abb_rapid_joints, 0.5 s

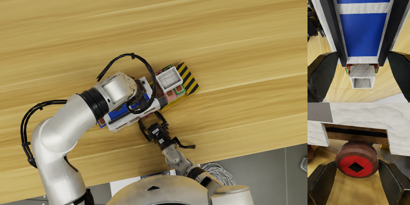R joints 6 -2 36 39 -8 -32 -16, 257 -10 31, 89 38 -23, 42 -90 14, 53. L joints -102 26 -105 15 87 -53 20, 298 -5 176, 10 -24 -96, 95 31 2, 64. Camera 126 -11 894, 19 -4 -98, -18 -98 0
T_ROB_R: MoveAbsJ [6.4,-2.2,35.7,38.9,-7.7,-32.4,-15.6], vmax, fine, tool0;
T_ROB_R: g_MoveTo 52.5;
T_ROB_L: MoveAbsJ [-102.5,26.0,-104.8,15.3,87.0,-52.7,19.5], vmax, fine, tool0;
T_ROB_L: g_MoveTo 63.9;

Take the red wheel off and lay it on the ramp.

T_ROB_R: MoveAbsJ [7.3,-2.6,36.1,38.5,-8.2,-33.2,-15.8], vmax, fine, tool0;
T_ROB_R: g_MoveTo 12.5;
T_ROB_L: MoveAbsJ [-102.2,26.0,-105.6,15.3,87.4,-53.0,18.3], vmax, fine, tool0;
T_ROB_L: g_MoveTo 22.8;
